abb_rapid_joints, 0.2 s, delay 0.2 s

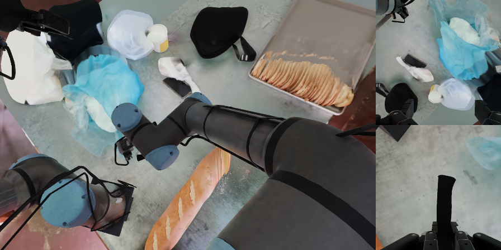R joints 147 -54 97 -133 -90 109, 233 245 110, 0 0 -100, 78 62 0, 21. L joints 73 -126 113 -102 -82 -16, 369 424 539, 45 1 -89, -2 100 0, 88. Camera 60 -13 892, 35 19 -92, 22 -97 -11
T_ROB_R: MoveAbsJ [147.1,-54.3,97.1,-132.7,-90.0,108.8], vmax, fine, tool0;
T_ROB_R: g_MoveTo 21.2;
T_ROB_L: MoveAbsJ [73.2,-126.4,112.7,-102.1,-82.1,-16.1], vmax, fine, tool0;
T_ROB_L: g_MoveTo 87.6;

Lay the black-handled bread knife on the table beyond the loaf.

T_ROB_R: MoveAbsJ [145.2,-55.9,96.2,-130.2,-90.0,106.9], vmax, fine, tool0;
T_ROB_R: g_MoveTo 0.1;
